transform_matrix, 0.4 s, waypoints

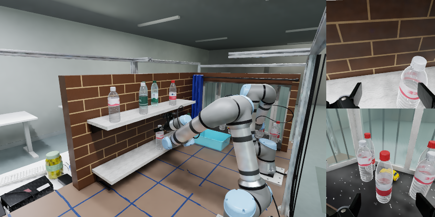R 365 -803 264, 39 -82 -42, -90 -43 0, 87. L 674 86 325, 89 -15 -43, -17 -99 0, 88. Camera -125 1032 774, 61 -76 -22, -78 -62 0
right matrix: 0.179 -0.903 0.390 0.365 -0.383 -0.429 -0.818 -0.803 0.906 -0.003 -0.422 0.264; gripper: 0.087
left matrix: 0.423 -0.170 0.890 0.674 -0.076 -0.986 -0.152 0.086 0.903 -0.003 -0.430 0.325; gripper: 0.088

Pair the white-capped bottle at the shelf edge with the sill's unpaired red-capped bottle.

right matrix: 0.178 -0.904 0.389 0.365 -0.383 -0.428 -0.819 -0.803 0.906 -0.003 -0.423 0.264
left matrix: 0.438 -0.093 0.894 0.645 -0.045 -0.996 -0.081 0.232 0.898 -0.005 -0.441 0.423
